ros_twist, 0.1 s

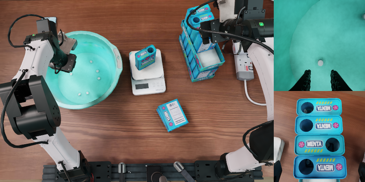R 449 -203 240, 57 16 -80, 27 -96 -1, 88. L 396 325 62, 12 -2 -99, -26 -97 -1, 22. Camera 25 43 903, 30 1 -95, -1 -100 -2

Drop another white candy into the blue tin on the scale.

right_twist: {linear: {x: 0.000, y: 0.000, z: 0.000}, angular: {x: 0.00, y: 0.00, z: 0.00}}
right_gripper: {position: 0.088}
left_twist: {linear: {x: 0.000, y: 0.000, z: 0.000}, angular: {x: 0.00, y: 0.00, z: 0.00}}
left_gripper: {position: 0.022}
